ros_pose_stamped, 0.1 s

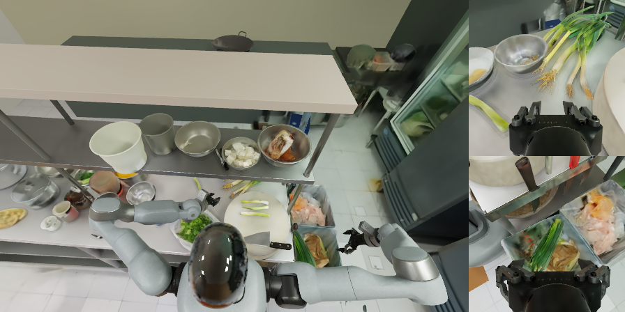R 269 -585 97, 20 32 -93, 84 -55 -1, 100. L 504 96 96, 65 -33 -69, -49 -87 -5, 43. Camera -116 -41 1249, 63 3 -77, 5 -100 0
right_pose: {position: {x: 0.2686, y: -0.5851, z: 0.0973}, orientation: {x: -0.864, y: -0.466, z: -0.166, w: 0.094}}
right_gripper: {position: 0.1004}
left_pose: {position: {x: 0.5037, y: 0.0959, z: 0.0957}, orientation: {x: 0.887, y: -0.241, z: 0.385, w: 0.079}}
left_gripper: {position: 0.0429}

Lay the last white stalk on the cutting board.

right_pose: {position: {x: 0.2686, y: -0.5851, z: 0.0973}, orientation: {x: -0.864, y: -0.466, z: -0.167, w: 0.095}}
right_gripper: {position: 0.1011}
left_pose: {position: {x: 0.5040, y: 0.1141, z: 0.0637}, orientation: {x: 0.909, y: -0.166, z: 0.379, w: 0.051}}
left_gripper: {position: 0.0481}
